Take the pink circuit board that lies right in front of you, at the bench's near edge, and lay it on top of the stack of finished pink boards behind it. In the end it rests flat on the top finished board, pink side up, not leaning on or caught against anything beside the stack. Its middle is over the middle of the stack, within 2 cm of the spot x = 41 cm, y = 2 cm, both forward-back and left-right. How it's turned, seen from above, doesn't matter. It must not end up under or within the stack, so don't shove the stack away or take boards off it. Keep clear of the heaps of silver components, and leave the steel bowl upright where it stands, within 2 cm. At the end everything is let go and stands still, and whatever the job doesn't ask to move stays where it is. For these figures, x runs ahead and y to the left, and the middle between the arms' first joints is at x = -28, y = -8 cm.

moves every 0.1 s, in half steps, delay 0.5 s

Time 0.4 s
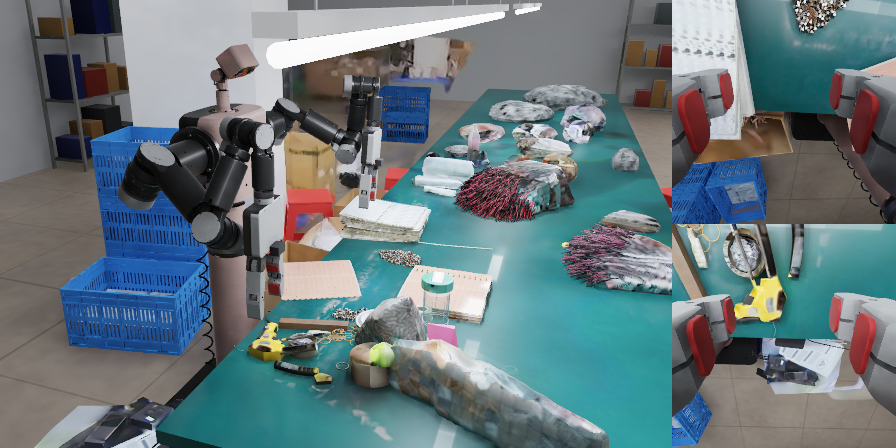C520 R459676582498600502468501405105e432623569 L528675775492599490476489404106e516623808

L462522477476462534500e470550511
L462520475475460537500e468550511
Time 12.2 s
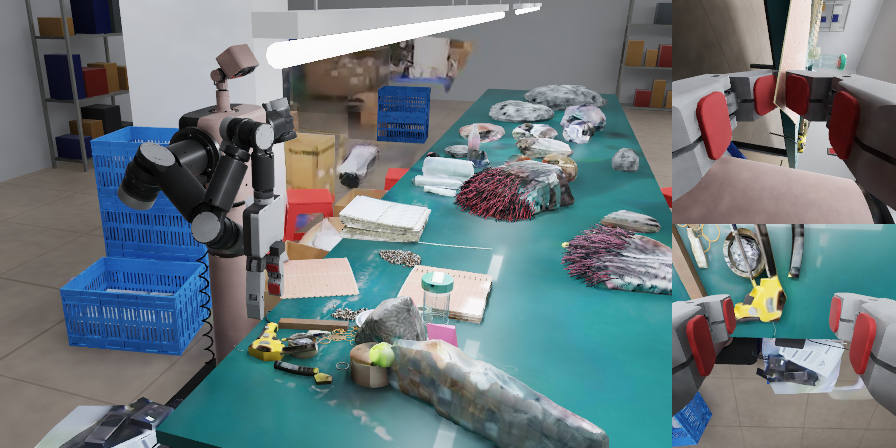C520 R459676582498600502468501405106e432623569 L456717732566521428514402484008e391638816

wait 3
L500488500497500497500
L500476500494500494500
L500482500494500496500
L500482500494500496500
L500476500492500494500
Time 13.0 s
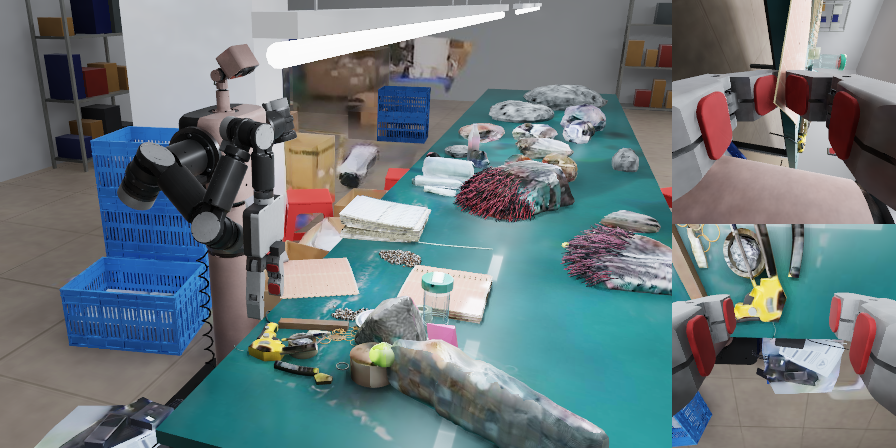C520 R459676582498600502468501405106e432623569 L456717732566521428514402484008e391638816

L502474499492500494500
L502474499494500494500
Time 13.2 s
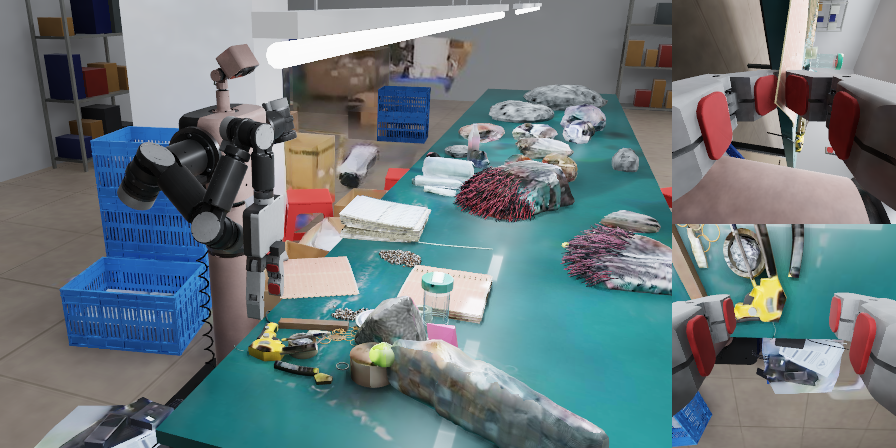C520 R459676582498600502468501405106e432623569 L456714731566517427511402486008e391638816

L500478500494500496500
L500478500492500496500
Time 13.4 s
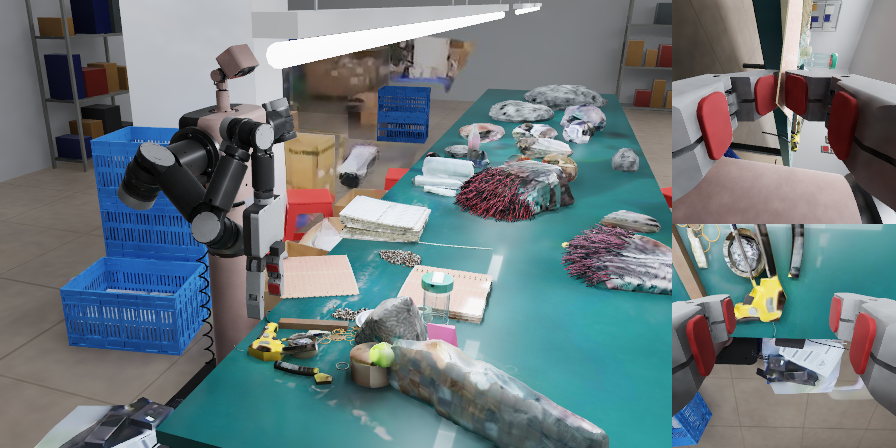C520 R459676582498600502468501405106e432623569 L456713731567516427510401488008e391639816

L502474499492500494500
L504474499494500494500
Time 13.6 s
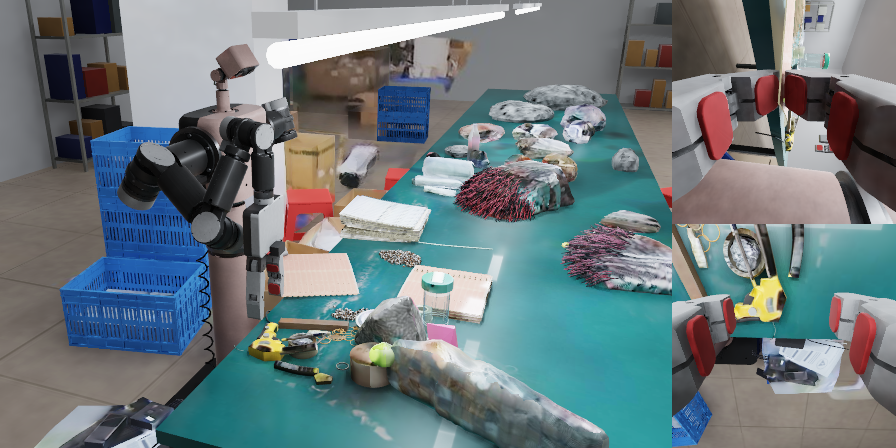C520 R459676582498600502468501405106e432623569 L456709731567511427507401491008e392640816

L502474499494500494500
L502474499492500494500
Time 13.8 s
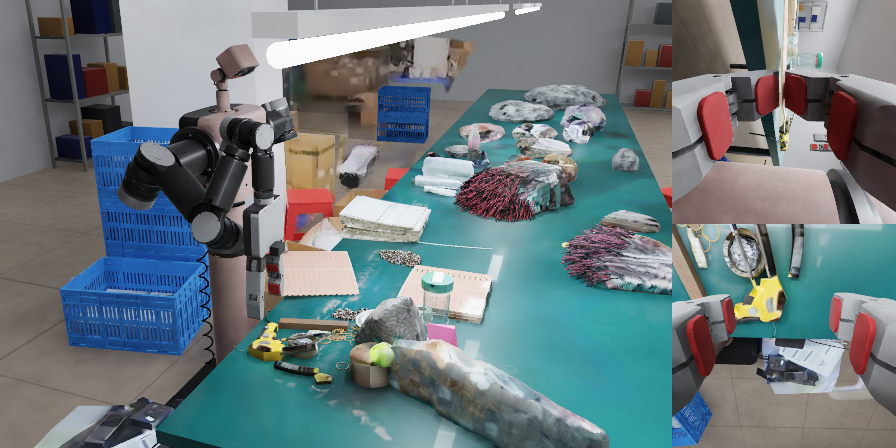C520 R459676582498600502468501405106e432623569 L456707731567508426505400493008e392641816

L502474499492500494500
L502478499494500494500
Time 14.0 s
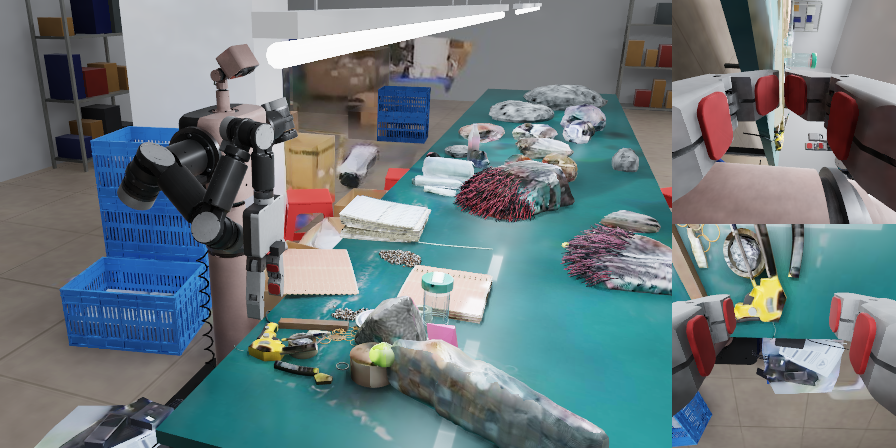C520 R459676582498600502468501405106e432623569 L456704731567505426503400496008e393642816

L504478499494500496500
L504474499492500494500
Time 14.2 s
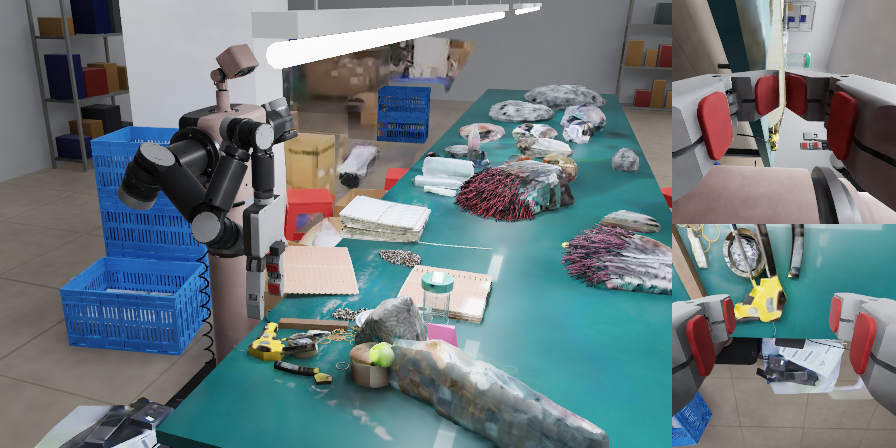C520 R459676582498600502468501405106e432623569 L457701731567501426500400498008e394642816

L504472501492500494500
L506476500494500494500
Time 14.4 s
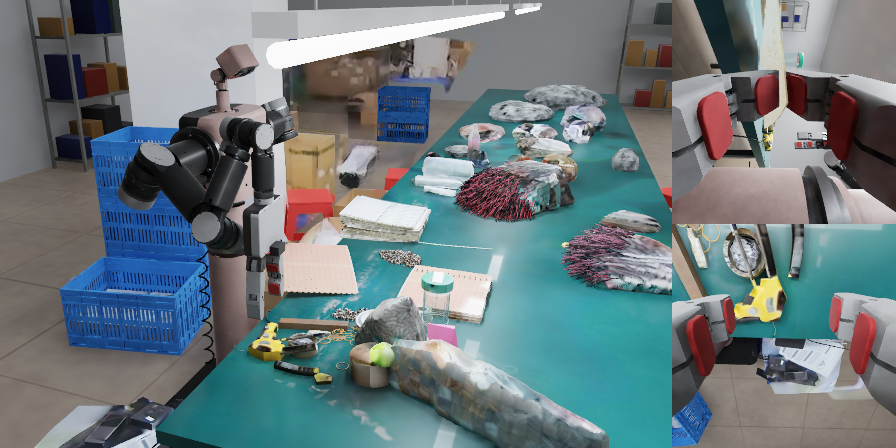C520 R459676582498600502468501405106e432623569 L457698731567497426497400502008e395644816

L504474499492500494500
L506474498492500494500
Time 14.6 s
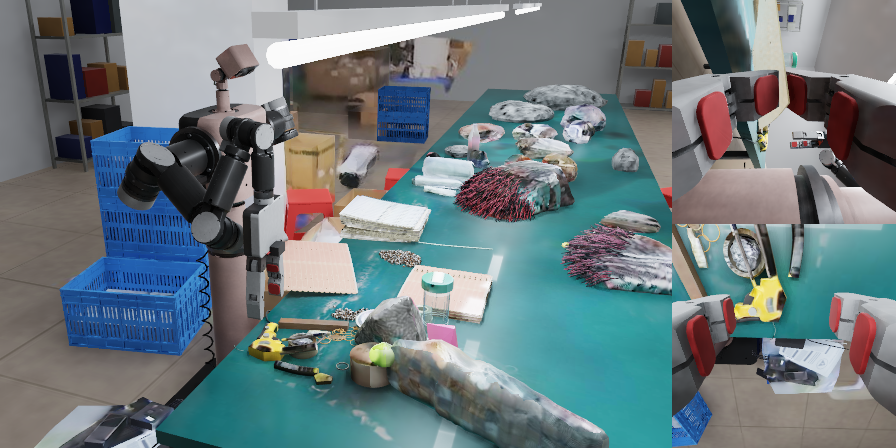C520 R459676582498600502468501405106e432623569 L457696731567494426495400503008e395645816

L504476499494500496500
L506478498494500496500
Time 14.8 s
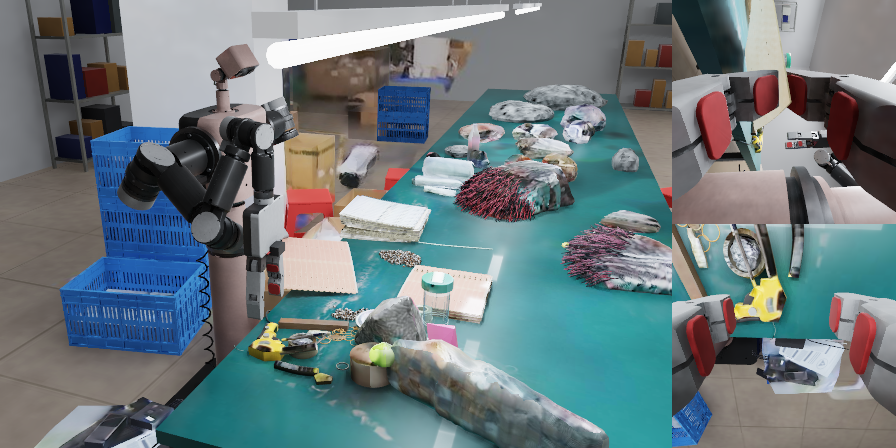C520 R459676582498600502468501405106e432623569 L458693731567490427492400506008e396646816

L510476499494500496500
L512474498494500496500
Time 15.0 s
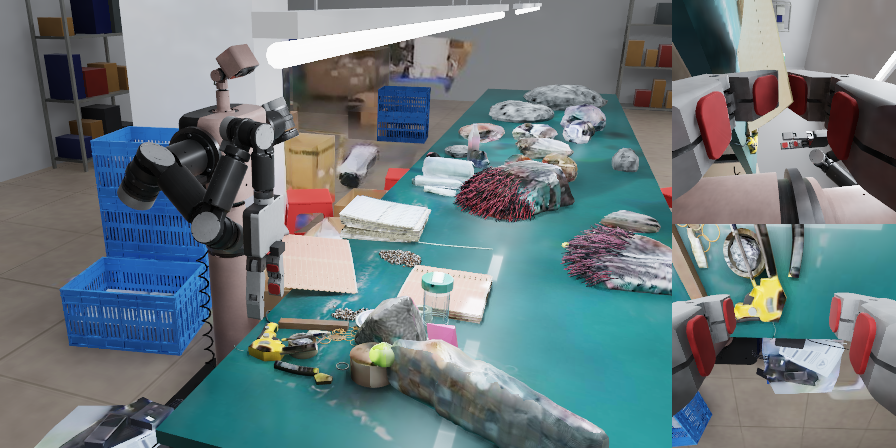C520 R459676582498600502468501405106e432623569 L458690731567486427490401509008e396647815

L510474499494500496500
L510476499494500496500
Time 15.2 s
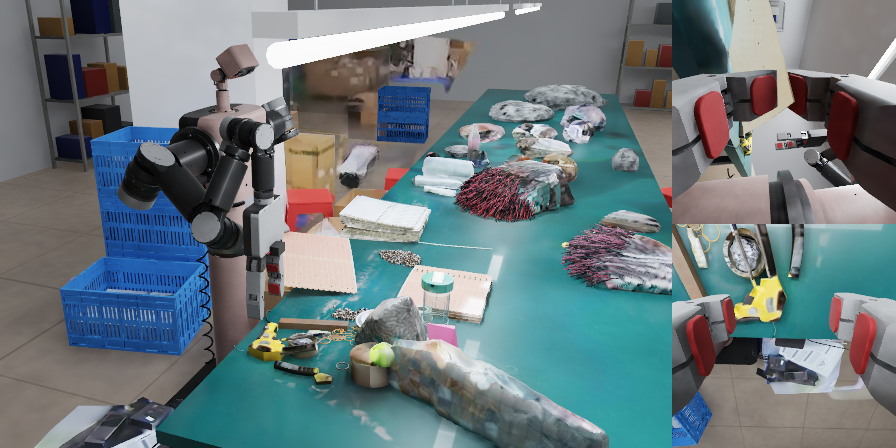C520 R459676582498600502468501405106e432623569 L459687730567484427488401511008e397647815

L510474499494500496500
L508478499495500498500
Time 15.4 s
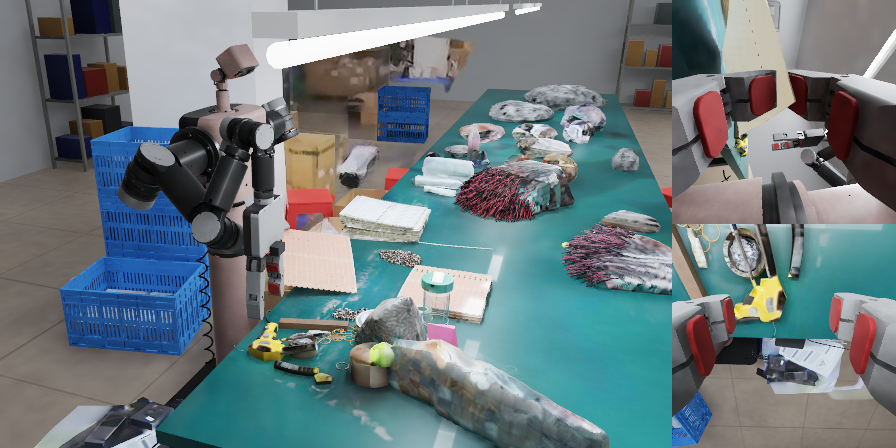C520 R459676582498600502468501405106e432623569 L459685730567481428486402513008e397647815

L513480500
L518482498
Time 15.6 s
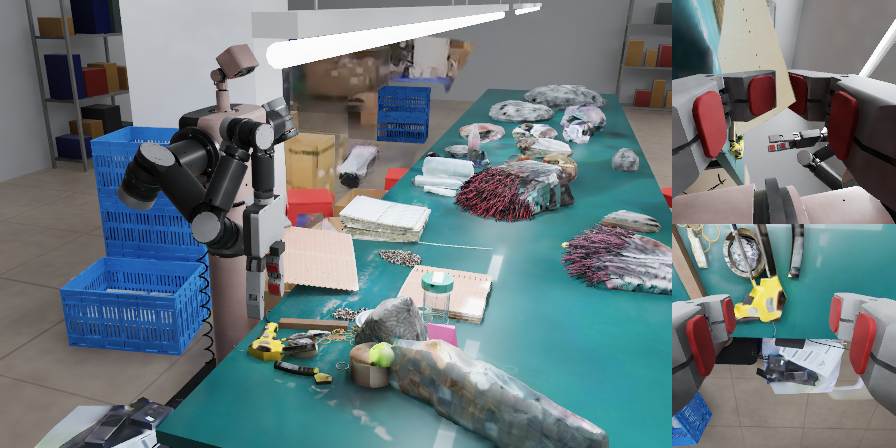C520 R459676582498600502468501405106e432623569 L461682730566478428484402515008e397647815

L518480498
L519478500
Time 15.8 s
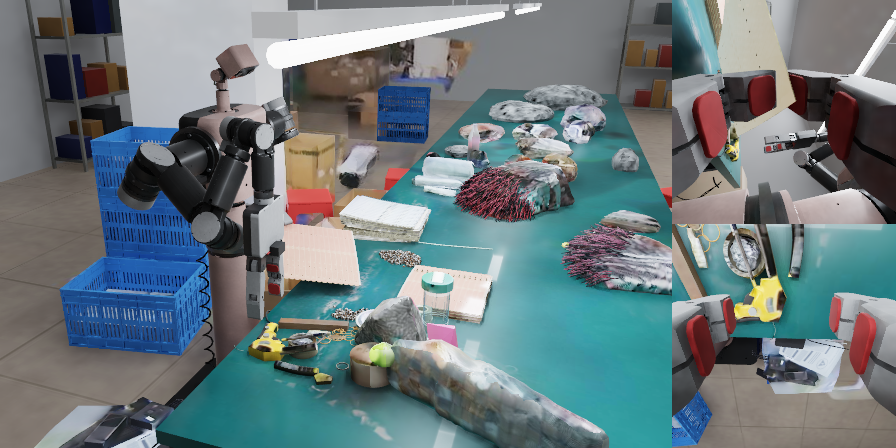C520 R459676582498600502468501405106e432623569 L462680730566476429483403516008e397647815

L519480500
L518480498
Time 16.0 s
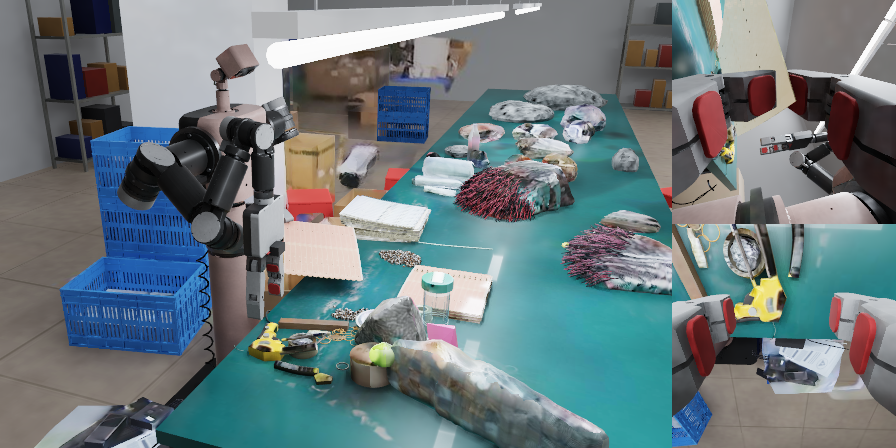C520 R459676582498600502468501405106e432623569 L463677730566475429482403518008e396647816

L515484499
L513488500
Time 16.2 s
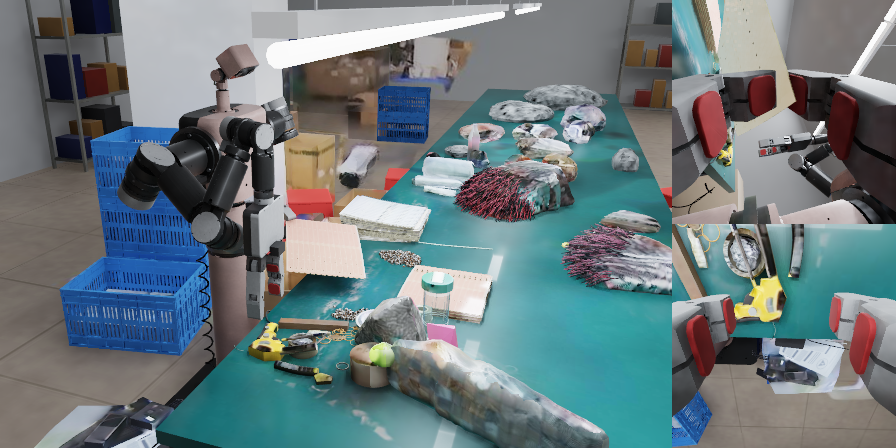C520 R459676582498600502468501405106e432623569 L466675729566474429481403518008e395645816

L515492499
L515492499
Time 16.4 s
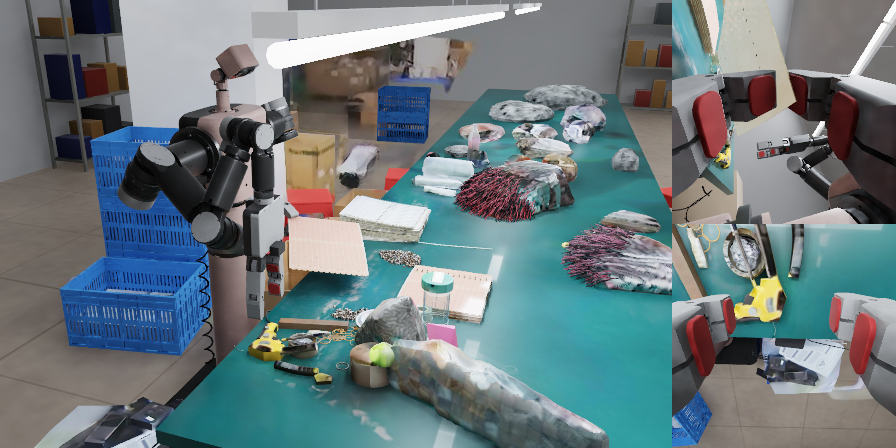C520 R459676582498600502468501405106e432623569 L468673729566474429482403518008e394643817

L513494500
L511494500
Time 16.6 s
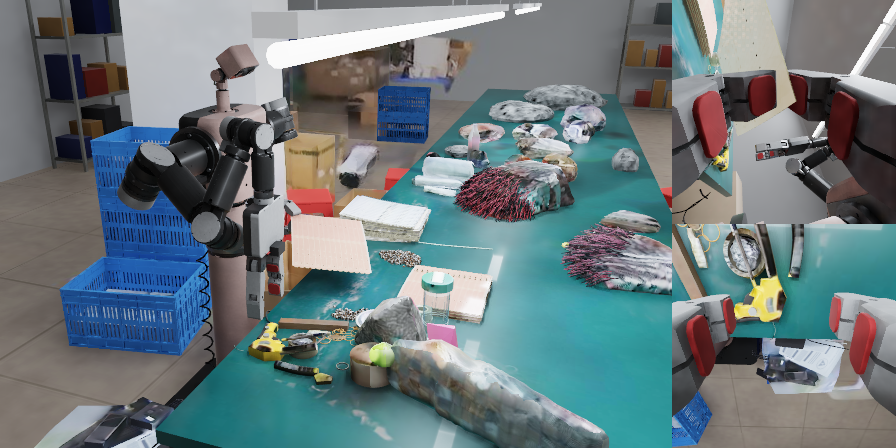C520 R459676582498600502468501405106e432623569 L469671729566474429481403518008e393642817

L511494500
L510496499
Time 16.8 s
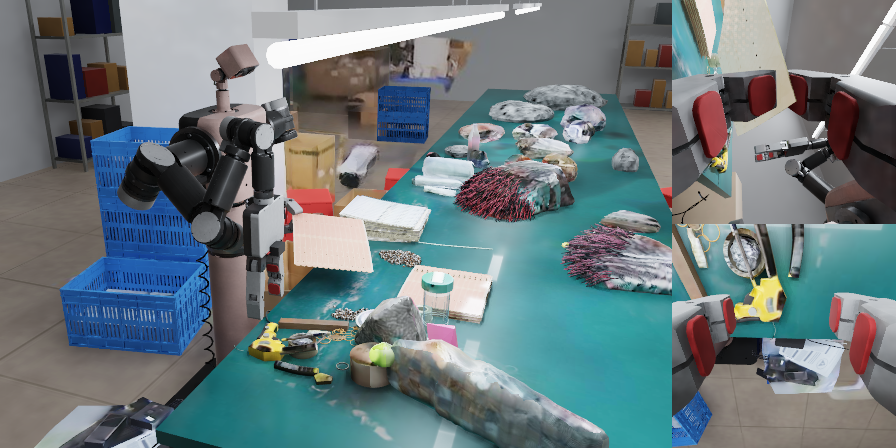C520 R459676582498600502468501405106e432623569 L471670729566474429482403518008e393641818

L508496499
L506496500
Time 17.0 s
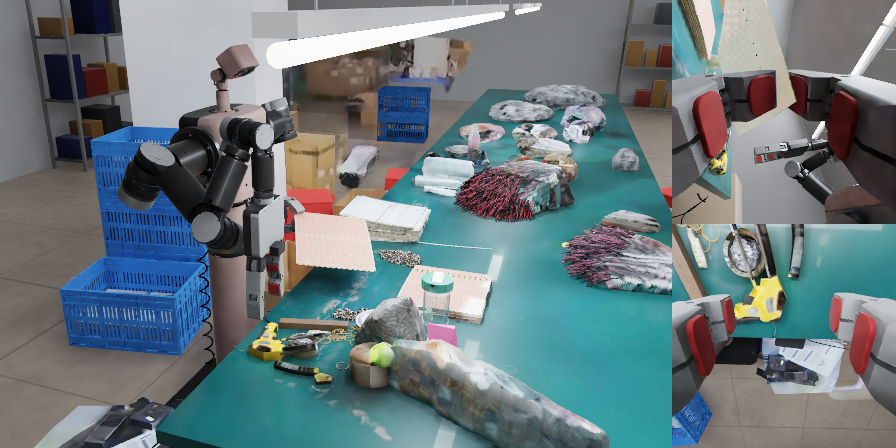C520 R459676582498600502468501405106e432623569 L473670729566474429482403518008e393641818

L506498500
L506498500
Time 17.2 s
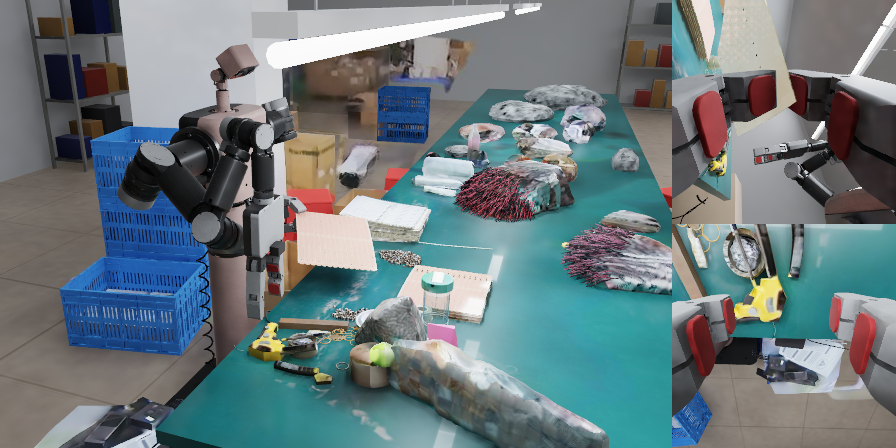C520 R459676582498600502468501405106e432623569 L474669729566474429481403518008e393641818

L506496500
L506496500
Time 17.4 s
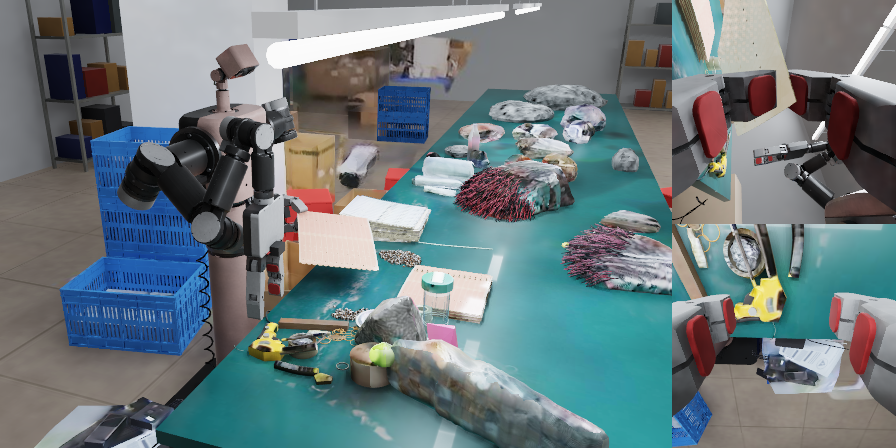C520 R459676582498600502468501405106e432623569 L475669729566474429481403518008e393641819

L504498499
L504498499
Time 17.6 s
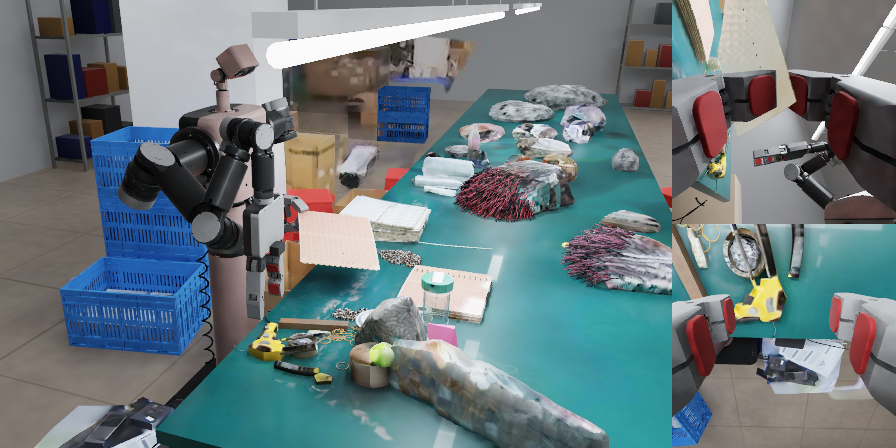C520 R459676582498600502468501405106e432623569 L475669729566474429482403518008e393641819

L504498501
L504498501
